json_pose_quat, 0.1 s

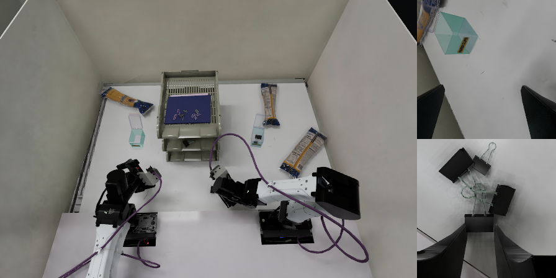R 102 -78 22, 40 34 -85, 65 -76 0, 29. L 208 293 89, 86 -22 -46, -51 -42 -75, 85. Camera -169 -6 968, 50 0 -86, -2 -100 -1
{"right": {"position": [0.102, -0.078, 0.022], "rotation": [0.093, -0.902, -0.335, -0.255], "gripper": 0.029}, "left": {"position": [0.208, 0.293, 0.089], "rotation": [0.193, -0.692, 0.504, -0.480], "gripper": 0.085}}

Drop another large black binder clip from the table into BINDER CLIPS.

{"right": {"position": [0.111, -0.083, 0.046], "rotation": [0.124, -0.897, -0.312, -0.289], "gripper": 0.000}}
